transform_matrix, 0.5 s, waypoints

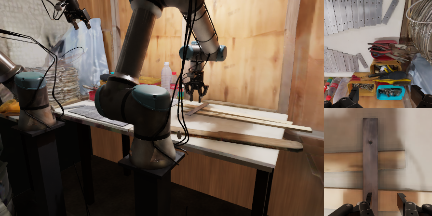R 621 -207 53, -1 0 -100, 5 100 0, 46. L 374 366 438, 49 -1 -87, -1 100 -1, 88. Camera -571 -664 385, 83 47 -29, 49 -87 0
right matrix: -0.999 0.046 -0.010 0.621 0.045 0.999 0.002 -0.207 0.010 0.001 -1.000 0.053; gripper: 0.046
left matrix: -0.869 -0.011 0.495 0.374 -0.016 1.000 -0.006 0.366 -0.495 -0.013 -0.869 0.438; gripper: 0.088

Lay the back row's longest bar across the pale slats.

right matrix: -1.000 0.022 -0.002 0.507 0.022 1.000 0.005 -0.055 0.002 0.005 -1.000 0.053
